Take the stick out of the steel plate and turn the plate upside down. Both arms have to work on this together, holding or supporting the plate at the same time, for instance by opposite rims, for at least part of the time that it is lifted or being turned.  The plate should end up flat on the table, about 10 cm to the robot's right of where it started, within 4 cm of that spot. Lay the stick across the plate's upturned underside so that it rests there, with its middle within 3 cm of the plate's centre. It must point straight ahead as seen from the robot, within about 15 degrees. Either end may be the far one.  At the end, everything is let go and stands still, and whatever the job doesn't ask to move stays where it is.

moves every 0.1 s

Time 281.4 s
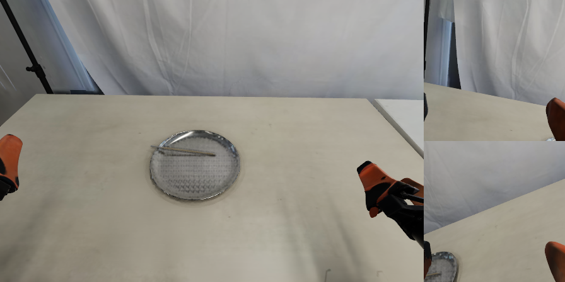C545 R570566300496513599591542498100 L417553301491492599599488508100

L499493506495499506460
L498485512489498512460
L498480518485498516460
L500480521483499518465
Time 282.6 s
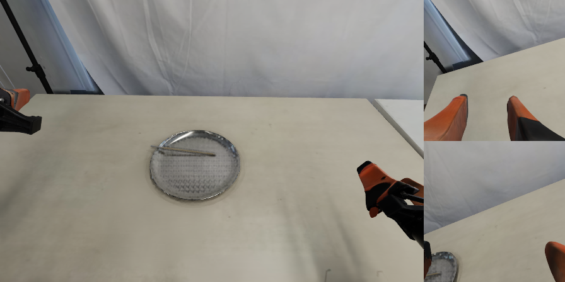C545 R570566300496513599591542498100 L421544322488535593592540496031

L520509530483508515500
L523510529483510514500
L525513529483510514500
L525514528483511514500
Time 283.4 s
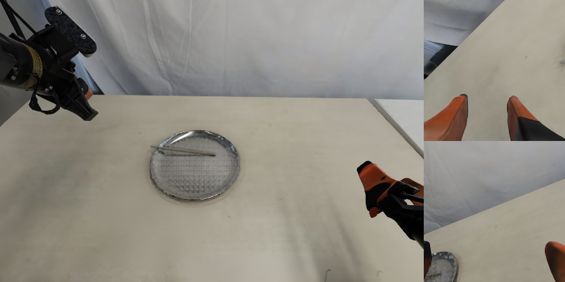C545 R570566300496513599591542498100 L437555342492567574568558455031

L532525521483515511500
L533527519484516511500
L534529517484516510500
L535530515484516509500
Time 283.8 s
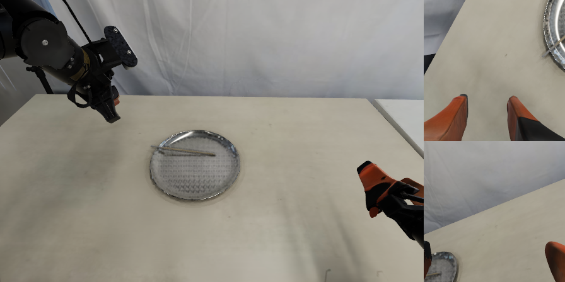C545 R570566300496513599591542498100 L446565349494579562551556434031

L525521509489512506500
L525522507489512505500
L528524508488513506500
L524520507491511505500
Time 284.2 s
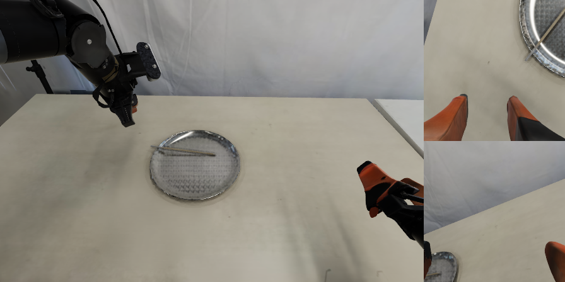C545 R570566300496513599591542498100 L453572352495585552537550421031

L526524504489512504500
L528526504488514505500
L524521503490512504500
L526525502490513504500
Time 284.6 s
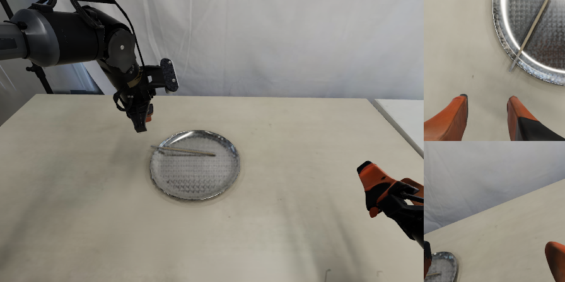C545 R570566300496513599591542498100 L460580354497591542523542412031

L528528501489514504500
L524524501490512503500
L525526498490513503500
L524525497490512502500
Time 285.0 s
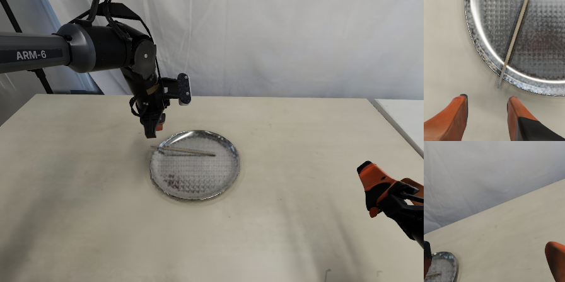C545 R570566300496513599591542498100 L466589355498594533510533406031

L524524497490512502500
L518516497493508501500
L515514496494507501500
L514512496495507501500
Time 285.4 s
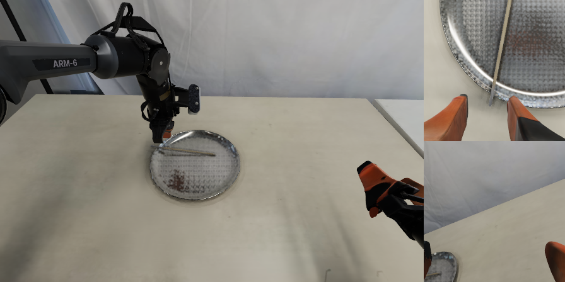C545 R570566300496513599591542498100 L471595355498597526500526403031

L514512496495507501500
L513512495495506501500
L512510495495505500500
L511508496496505500500
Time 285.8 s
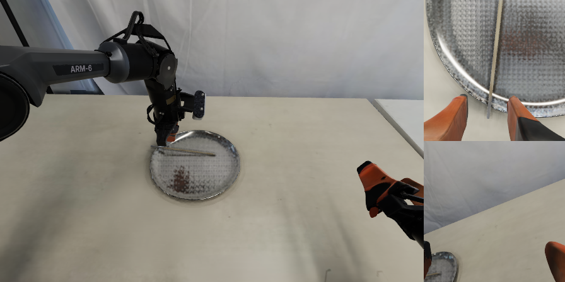C545 R570566300496513599591542498100 L474598354499597523494522403031

L511508496496505500500
L511508496496505500500
L510507496496504500500
L508505496497502500500
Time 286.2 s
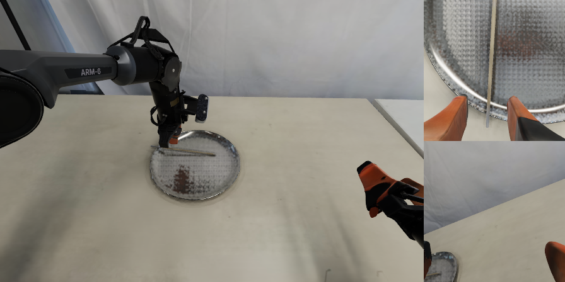C545 R570566300496513599591542498100 L475600354499598520491520402031

L506502496
L506501496
L506501496
L505501496
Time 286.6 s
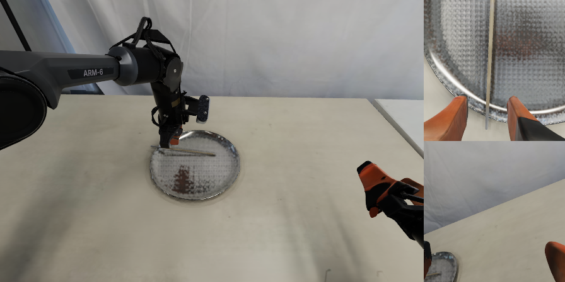C545 R570566300496513599591542498100 L476601354499598519490519402031

L504501497
L503500498
hold
hold
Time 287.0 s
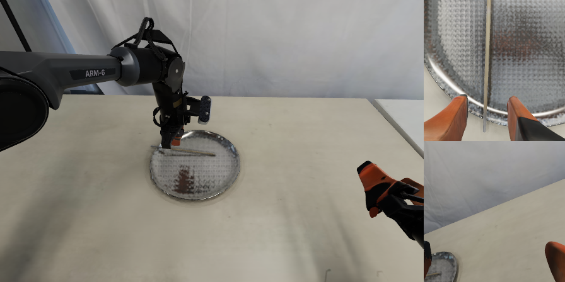C545 R570566300496513599591542498100 L477601353500598518490518402031

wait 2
L502514504500501500490
L505526506500502500490
L505526506500502500495
L505525507
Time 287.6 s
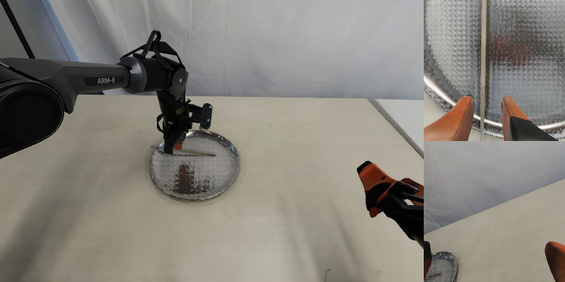C545 R570566300496513599591542498100 L477607354499599516489516402021

L503523507
L502522506
L501520505501501500500
L500517504
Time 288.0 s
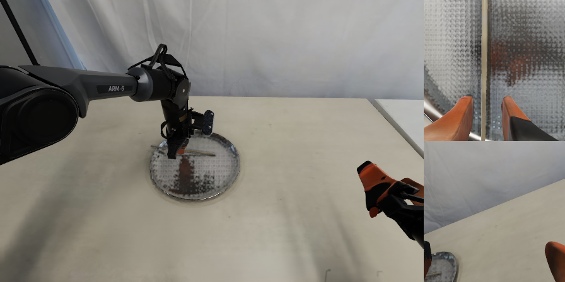C545 R570566300496513599591542498100 L479613356499599517488516402021

L500511503
L499510502
L499510502
L498511503
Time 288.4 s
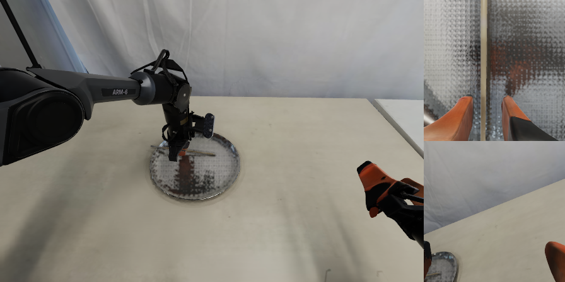C545 R570566300496513599591542498100 L479616356500599517488517402021

L498512503
L498511502
L497508502
L497505502
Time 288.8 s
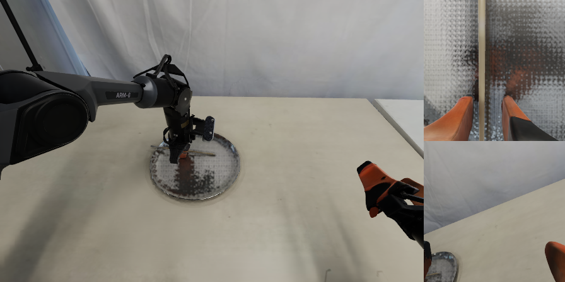C545 R570566300496513599591542498100 L479618356500599517488516402021

L497503502
L497503502
L497503501
L497503501
L497502501
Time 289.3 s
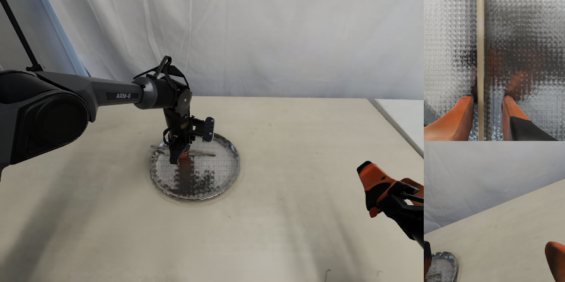C545 R570566300496513599591542498100 L479619356500599517488517402021

L498501501
L498501501
hold
hold
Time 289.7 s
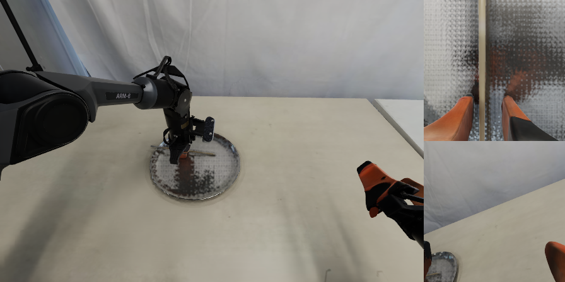C545 R570566300496513599591542498100 L479619357500598517487517402021

hold
L499501499500501500479
L499501499500501500479
L500500500500500500493
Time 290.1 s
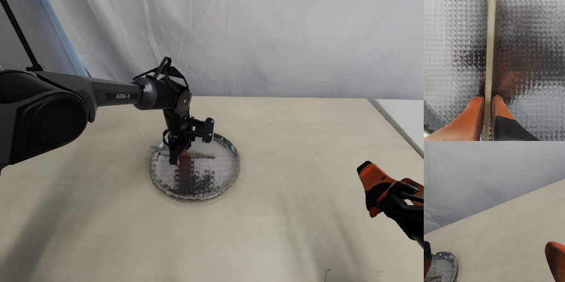C545 R570566300496513599591542498100 L479619356500598518487517402004

hold
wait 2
L495487499500495499497
L490474498499490499497
L484470496499483498497
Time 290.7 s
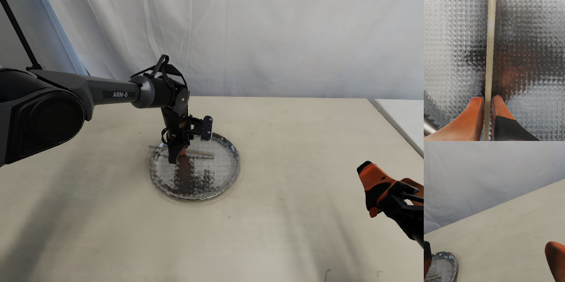C545 R570566300496513599591542498100 L477617356500598517492517402004

L482469495499478497497
R500503503492500499460 L480473494499475496497
R499505507484501498460 L477477492499474496497
R498507510478501498460 L473480491498474496497
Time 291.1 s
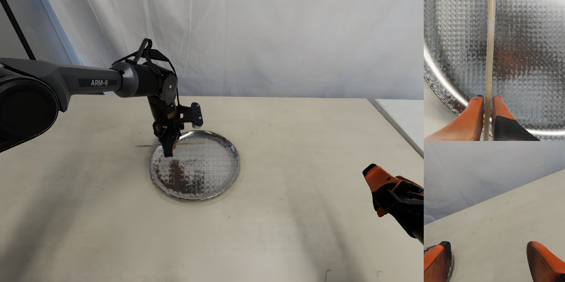C545 R570567301497523597591541493059 L470610355498599517517517403004

R495507511476500497460 L471482490499475496497
R492510512475498498467 L470483490499475496497
R490511513475497498484 L470485489499474496497
R487513514475495499500 L469486490499474495497
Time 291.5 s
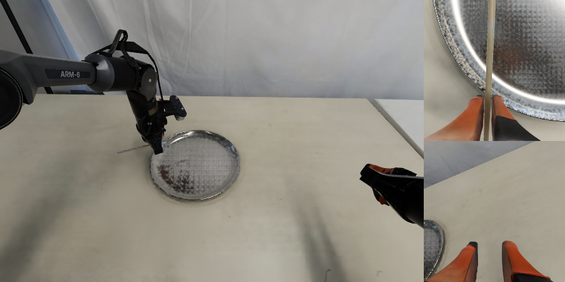C545 R568571305496549587592536484021 L459607353496599515543515411004

R485514515475494500500 L468488489499474495497
R482515516475492501500 L468489489499474495497
R480515517476491502500 L468491489499474495497
R478516519477491503500 L469493490499474495497
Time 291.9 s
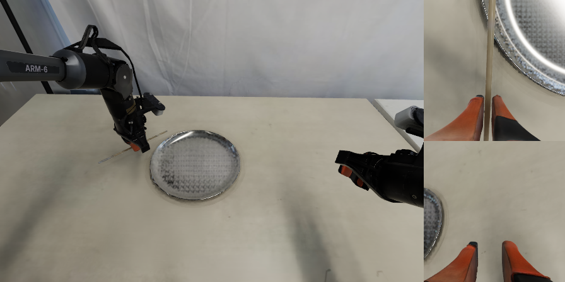C545 R562575310489571570593533482021 L448605349495599511566512426004

R476517520477491505500 L469494491500474495497
R474519522478490507500 L470496492500475495497
R473520523479489508500 L472498493501475495497
R471521524480489510500 L474500495501475495497
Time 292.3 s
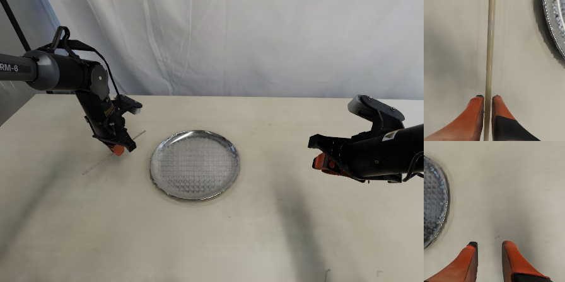C545 R555581317478584551592534483021 L438606346495600508582508444004

R470522525481489511500 L477501496501475496497
R478515518487492509500 L485499498502482496497
R479516519489493510500 L488499499502483497497
R478519521489492511500 L488501499502482496497
